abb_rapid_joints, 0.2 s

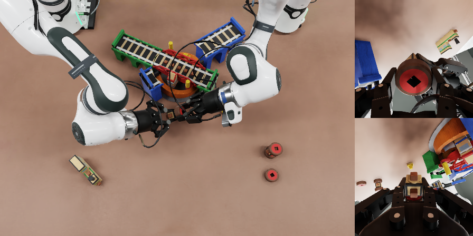R joints 9 47 27 -85 42 122 85, 535 -13 159, -36 72 -59, -93 -25 27, 32. L joints -57 30 23 -109 -95 134 -32, 531 23 179, 7 -81 -59, 91 -19 37, 52. Camera 859 22 1059, -33 -1 -94, 0 100 -1
T_ROB_R: MoveAbsJ [8.6,46.8,27.1,-85.0,41.7,122.0,85.3], vmax, fine, tool0;
T_ROB_R: g_MoveTo 31.8;
T_ROB_L: MoveAbsJ [-56.5,29.8,22.9,-109.2,-95.1,134.0,-31.9], vmax, fine, tool0;
T_ROB_L: g_MoveTo 52.0;

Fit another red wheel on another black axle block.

T_ROB_R: MoveAbsJ [9.0,47.0,27.2,-84.3,41.6,121.9,85.8], vmax, fine, tool0;
T_ROB_R: g_MoveTo 0.0;
T_ROB_L: MoveAbsJ [-56.5,29.9,23.0,-109.1,-95.1,134.0,-31.9], vmax, fine, tool0;
T_ROB_L: g_MoveTo 11.7;
